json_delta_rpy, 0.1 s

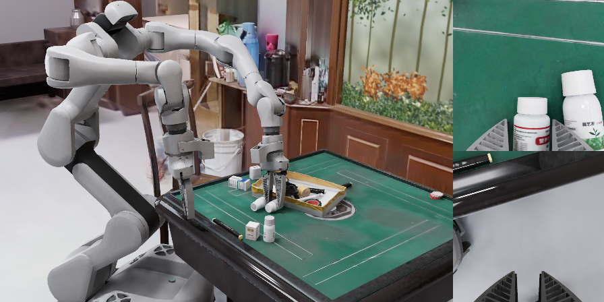R 446 -390 150, 14 -4 -99, 62 -78 11, 22. L 595 2 29, 14 -25 -96, -89 39 -24, 40. Camera 1032 -1661 847, -33 88 -34, 94 35 0

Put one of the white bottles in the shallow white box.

{"right": {"grip": 0.20}, "left": {"position": {"x": -0.4, "y": 0.3, "z": -0.2}, "grip": 0.32}}
